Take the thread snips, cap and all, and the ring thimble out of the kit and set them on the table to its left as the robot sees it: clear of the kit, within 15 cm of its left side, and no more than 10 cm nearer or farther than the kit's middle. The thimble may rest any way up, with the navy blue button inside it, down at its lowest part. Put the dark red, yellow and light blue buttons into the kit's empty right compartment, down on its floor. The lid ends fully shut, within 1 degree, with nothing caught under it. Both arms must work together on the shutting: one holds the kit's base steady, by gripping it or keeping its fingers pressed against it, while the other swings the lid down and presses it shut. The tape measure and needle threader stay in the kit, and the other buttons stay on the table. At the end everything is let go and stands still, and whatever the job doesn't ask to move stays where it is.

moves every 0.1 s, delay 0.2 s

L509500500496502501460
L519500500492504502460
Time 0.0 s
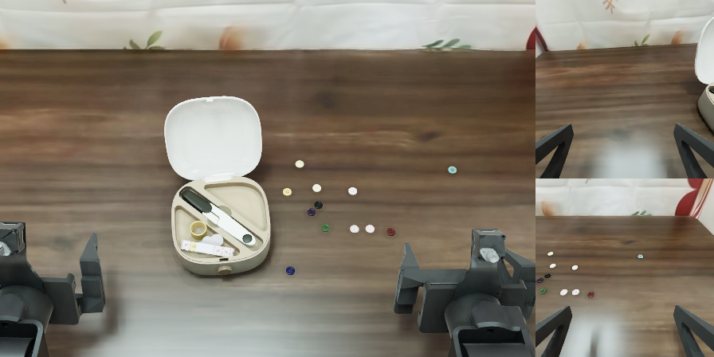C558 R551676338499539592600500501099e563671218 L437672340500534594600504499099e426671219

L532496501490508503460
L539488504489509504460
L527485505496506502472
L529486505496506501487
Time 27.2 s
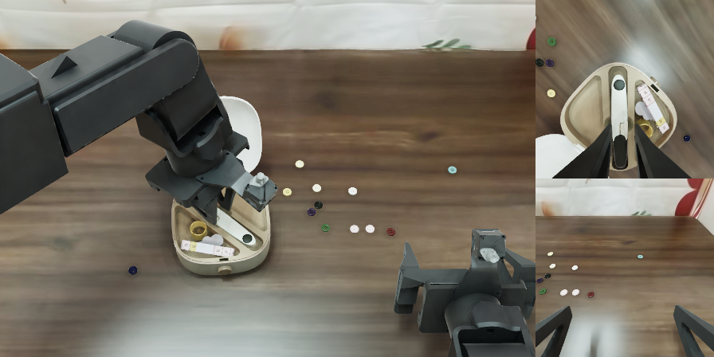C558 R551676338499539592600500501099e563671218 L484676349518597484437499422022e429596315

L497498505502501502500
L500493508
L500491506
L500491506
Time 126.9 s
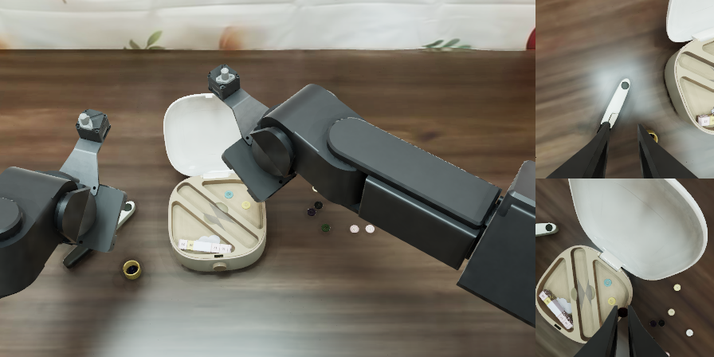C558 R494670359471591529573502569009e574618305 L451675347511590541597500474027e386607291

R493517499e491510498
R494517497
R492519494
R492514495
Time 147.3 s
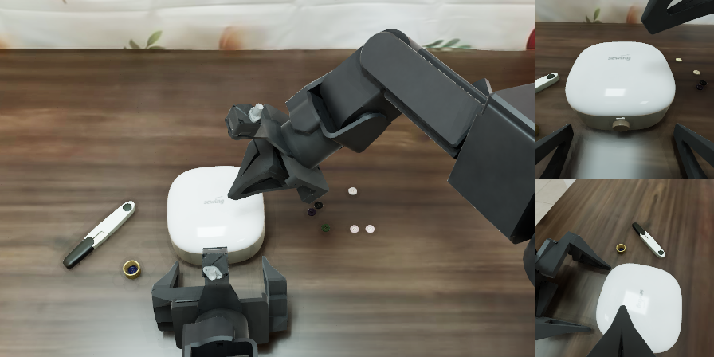C558 R488666349427563474469503595000e565605312 L485685337493540591600500507099e426663264

R504485516503503500500 L500500487
R505486517504503500500 L501496490
R503485517504503501500 L502494491
R504487514503503501500 L502496491
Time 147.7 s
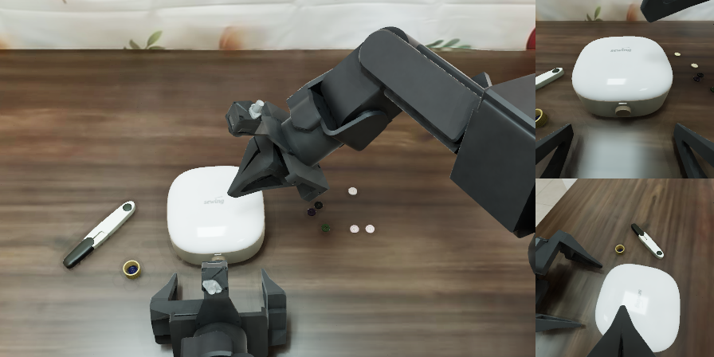C558 R489666349427563475470503595000e565602313 L484685334493540591600501507099e425664260

R505494509 L502499493e501504490
R503498505e500495501 L500500495e501504490
R501498503e499495501 L498502496
L499499498
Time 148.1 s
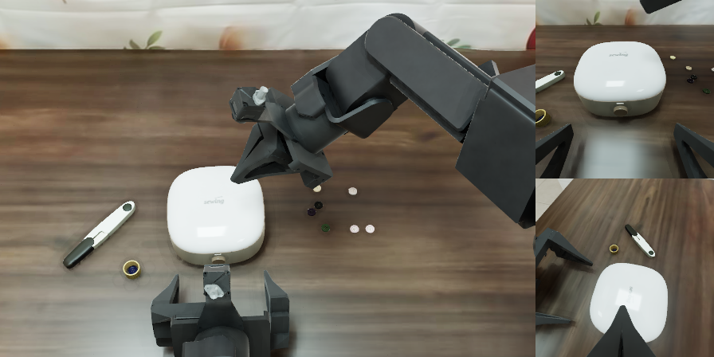C558 R489663353426564478472500596000e565600314 L485684332494540592600501506099e425664260

L500498499
R499501498
R499501498
hold
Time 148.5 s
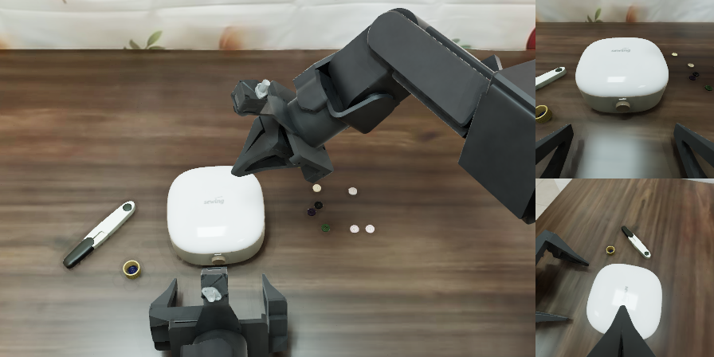C558 R490662354426564479472499596000e565599314 L485684331494540591600501507099e425665258

hold
hold
hold
hold
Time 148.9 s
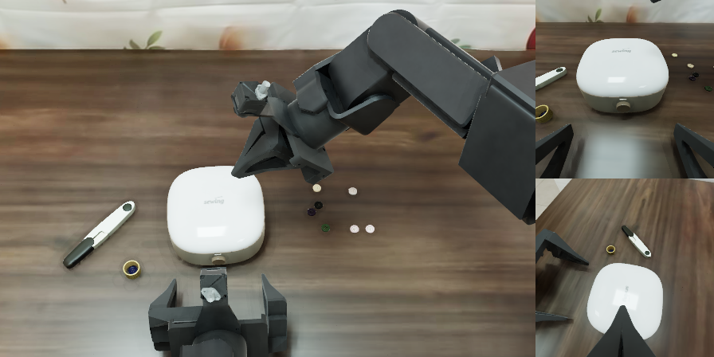C558 R490663353426564479472500596000e566599314 L485684331494540591600501507099e425665258

R505496500500499500540
R510492500500500500540
R514489501501500499540
R513486501501500500521
R506490500501499500508
R499494499
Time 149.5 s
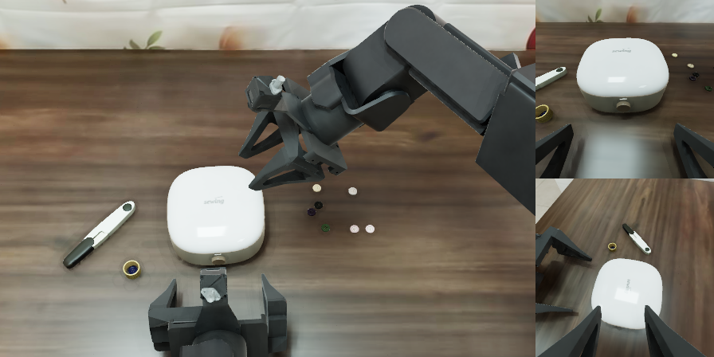C558 R494661354426564480473500596044e569598313 L485684331494540591600501507099e425665258

R497498499
R497498499
R497498499
R498498499
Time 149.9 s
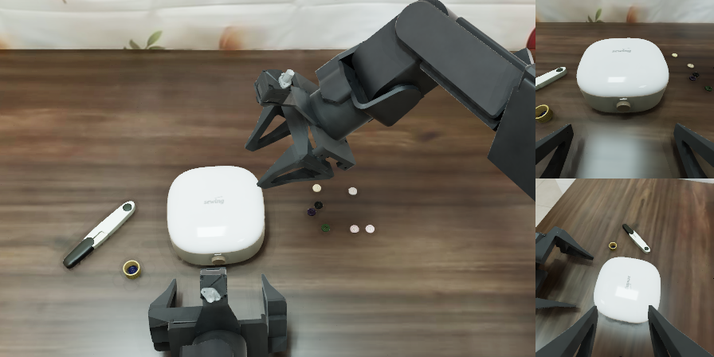C558 R495659354426564480473500596048e570597313 L485684331493540591600501507099e425665258

R497498499
R498499499
R498499500
hold
hold
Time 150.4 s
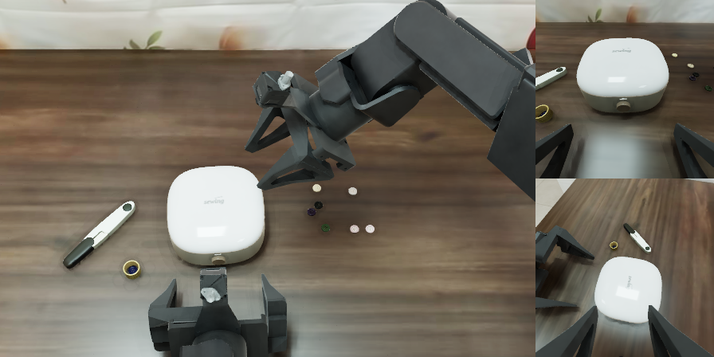C558 R495659353426564479473500596048e570597313 L485684331493540591600501507099e425665258

hold
hold
hold
hold
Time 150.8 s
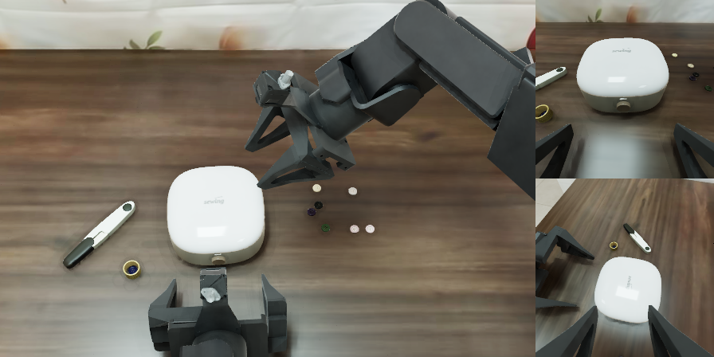C558 R495659354426564479473500596048e570597313 L485684331493540591600501507099e425665258

hold
hold
hold
hold
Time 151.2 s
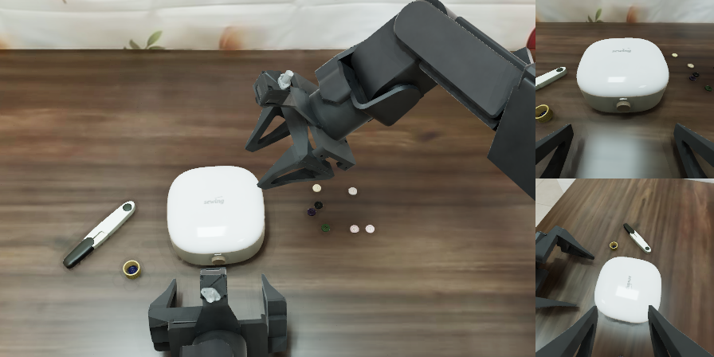C558 R495659354426564479473500596048e570597313 L485684331493540591600501507099e425665258

hold
hold
hold
hold
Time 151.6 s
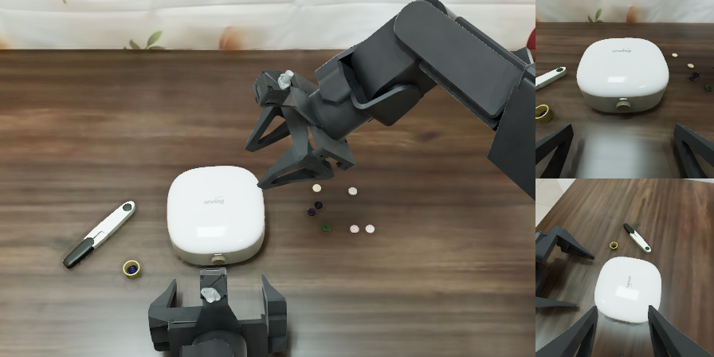C558 R495659354426564479473500596048e570597313 L485684331493540591600501507099e425665258

done
